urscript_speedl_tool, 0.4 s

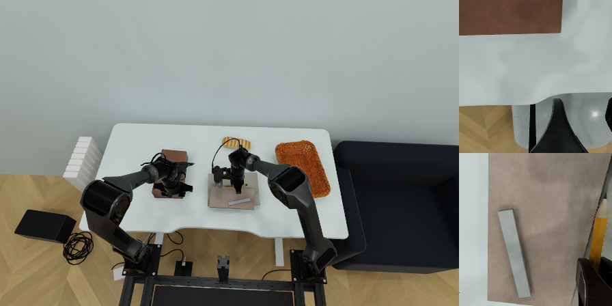R 43 1031 470, 1 100 -3, -8 3 100, 7. L -199 969 396, 0 100 0, 100 0 -6, 39. Camera 1138, 1 85 52, 100 -1 0

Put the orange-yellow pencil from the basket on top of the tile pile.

speedl(in_tool([0.066, -0.045, 0.012, 0.01, 0.00, -0.23]), a=5) # right
rq_move(255) # right
speedl(in_tool([0.000, 0.000, 0.000, 0.00, 0.00, 0.00]), a=5) # left
rq_move(153) # left
